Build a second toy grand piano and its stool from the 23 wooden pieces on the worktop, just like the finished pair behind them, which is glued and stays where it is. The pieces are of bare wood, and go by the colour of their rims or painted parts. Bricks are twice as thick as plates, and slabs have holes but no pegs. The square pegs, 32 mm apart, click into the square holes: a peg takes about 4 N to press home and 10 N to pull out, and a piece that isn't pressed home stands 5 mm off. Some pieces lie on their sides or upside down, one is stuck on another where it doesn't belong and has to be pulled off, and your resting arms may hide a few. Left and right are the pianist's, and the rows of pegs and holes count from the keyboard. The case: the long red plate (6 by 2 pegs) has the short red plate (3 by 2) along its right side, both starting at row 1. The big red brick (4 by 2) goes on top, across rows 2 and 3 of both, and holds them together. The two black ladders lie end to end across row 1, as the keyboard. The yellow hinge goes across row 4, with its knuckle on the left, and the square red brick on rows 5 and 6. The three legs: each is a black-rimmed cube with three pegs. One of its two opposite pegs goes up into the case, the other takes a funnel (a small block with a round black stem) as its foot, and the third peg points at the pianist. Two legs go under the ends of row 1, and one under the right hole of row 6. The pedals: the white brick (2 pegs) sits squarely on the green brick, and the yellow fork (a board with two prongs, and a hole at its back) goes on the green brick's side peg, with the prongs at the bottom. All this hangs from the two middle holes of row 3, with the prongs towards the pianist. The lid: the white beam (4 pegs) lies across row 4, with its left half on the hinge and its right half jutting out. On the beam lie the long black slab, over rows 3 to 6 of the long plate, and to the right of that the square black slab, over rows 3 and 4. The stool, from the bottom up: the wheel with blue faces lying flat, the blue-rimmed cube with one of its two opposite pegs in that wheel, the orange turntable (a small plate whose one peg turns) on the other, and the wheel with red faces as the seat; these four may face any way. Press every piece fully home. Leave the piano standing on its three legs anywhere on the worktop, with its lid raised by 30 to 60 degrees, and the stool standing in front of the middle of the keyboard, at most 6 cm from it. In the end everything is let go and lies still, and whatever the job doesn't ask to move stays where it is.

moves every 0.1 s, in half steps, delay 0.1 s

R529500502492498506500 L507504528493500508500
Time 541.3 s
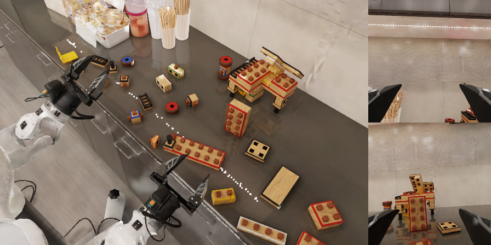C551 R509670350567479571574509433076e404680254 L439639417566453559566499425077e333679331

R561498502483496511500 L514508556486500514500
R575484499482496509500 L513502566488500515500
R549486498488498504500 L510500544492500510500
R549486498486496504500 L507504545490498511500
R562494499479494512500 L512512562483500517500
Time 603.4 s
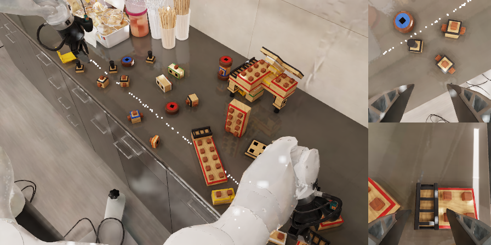C551 R581690309540587470440500420044e503617272 L413673463519597518526513404043e350572403

R492462512
R501486504
hold
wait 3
R504516495
R509534493
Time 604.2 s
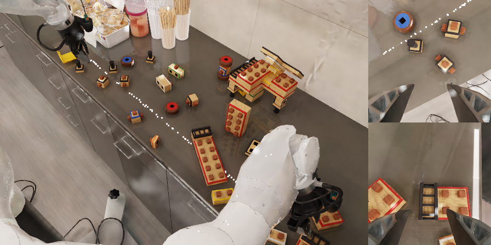C551 R580684311541587471440501420044e503614271 L413673463519597518526513404043e350572403

R506528494
R504524495
R507526498
R506530494
R504524495
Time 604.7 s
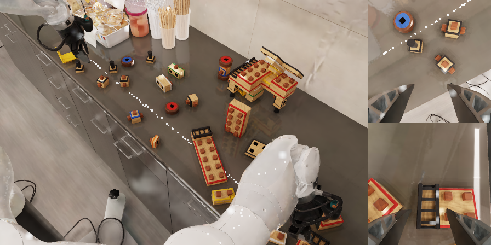C551 R582691310541586470440501420044e503617272 L413673463519597518526513404043e350572403

R501514498
R502512501
R502514501
R503518499
R503518499
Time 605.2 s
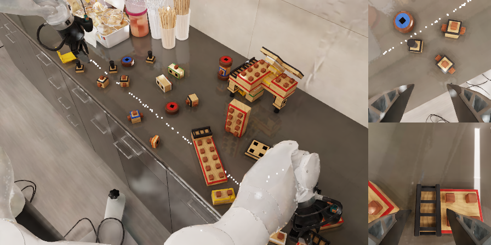C551 R583695309541586470440501420044e503618273 L413673463519597518526513404043e350572403

R503514497
R501508498499500502460
R499504502499500502460
R497504503500500500471
R497504501500500500471
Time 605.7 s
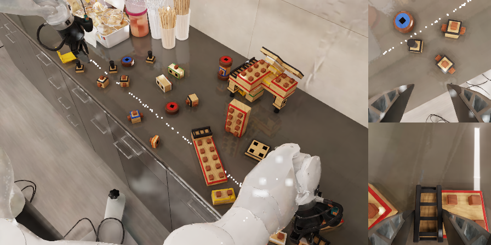C551 R584696308540587470440501420030e503619274 L413673463519597518526513404043e350572403

R497504501499500502471
R497504501
hold
hold
hold
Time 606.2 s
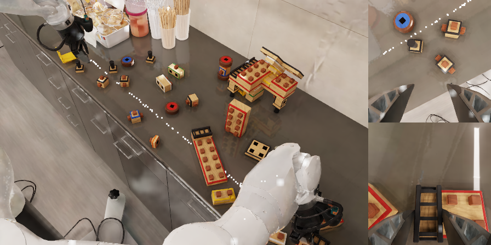C551 R584696308540587470439500420030e503619274 L413673463519597518526513404043e350572403

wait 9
R498480499
R498456499500498500490
R500422506502490501490
R495406513502484501490
R479424531503484499490
R463452544503486499490
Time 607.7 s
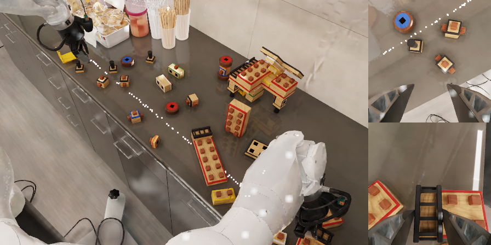C551 R581683310540587473446499416030e503614270 L413673463519597518526513404043e350572403

R455466550502486501490
R475474529502492501490
R474486531502492501490
R460492541502490501490
R449492554503486499490
